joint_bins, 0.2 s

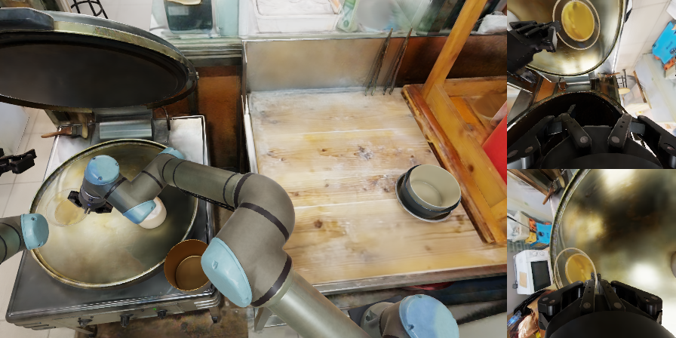R joints 132 -25 52 -143 -78 -112, 563 361 -4, 18 44 -88, -32 -82 -47, 6. L joints 87 -74 124 -197 -101 8, 644 458 227, 81 -23 -54, 27 96 0, 80. Camera 6 1 940, 52 -17 -83, -25 -97 5

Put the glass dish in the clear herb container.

124 121 133 131 127 135 1 128 128 128 128 128 128 232
